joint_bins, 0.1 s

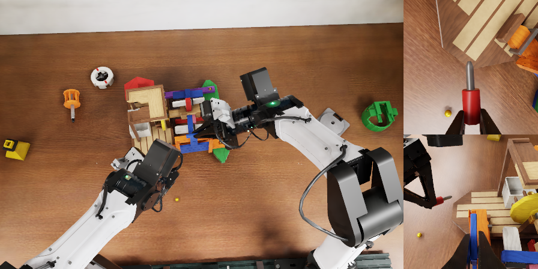R joints 20 106 69 -27 -58 -60, 323 24 162, -10 87 -48, 99 11 -1, 6. L joints -33 73 41 -37 -6 -80, 235 119 92, 35 -10 -93, 69 -65 32, 12. Camera 19 32 914, 37 -2 -93, -4 -100 0

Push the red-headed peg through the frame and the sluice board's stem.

128 128 128 128 128 128 9 127 124 123 141 133 135 0
